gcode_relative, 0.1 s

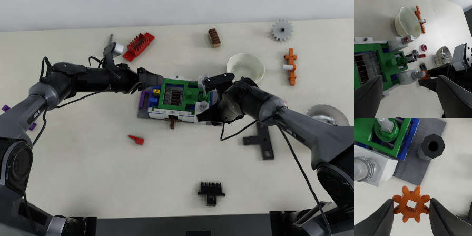R 300 -121 105, 22 4 -97, 24 -97 1, 39. L 363 71 204, 25 -83 -50, -38 -56 74, 60. Camera -17 -1 830, 40 1 -92, -2 -100 -2

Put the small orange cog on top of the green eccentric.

T1 G91 G1 X19.4 Y10.7 Z12.3 A0.6 B-0.4 C1.6 S0.0
T2 G91 G1 X-0.4 Y-1.2 Z-0.6 A0.0 B0.3 C-0.1 S59.9
